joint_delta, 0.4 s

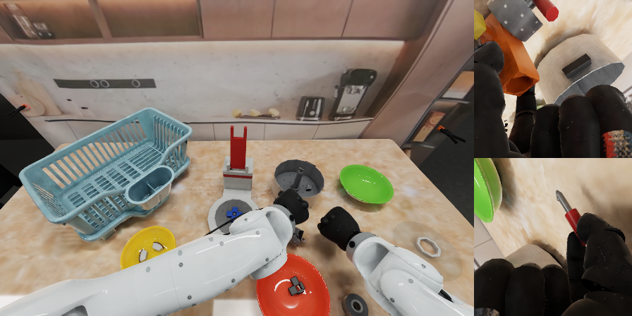R joints -98 -44 67 -105 -99 -5 23, 416 -291 38, 8 -23 -97, -97 -25 -2, 9, tips 3 -142 180, -3 -157 180, -10 -141 106, 3 -138 95, 18 -131 88. L joints 53 -83 -18 -80 81 8 -30, 437 -153 78, -6 -16 -98, 87 -50 3, 25, tips -4 135 181, -2 172 178, -14 141 92, 4 140 85, 17 139 82. Camera 170 -9 615, 70 1 -71, 1 -100 0

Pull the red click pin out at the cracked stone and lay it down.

R512486478532479505488491t500500500i500500500l500500500 L502501501504498497497481t500501500i500500500m500500500
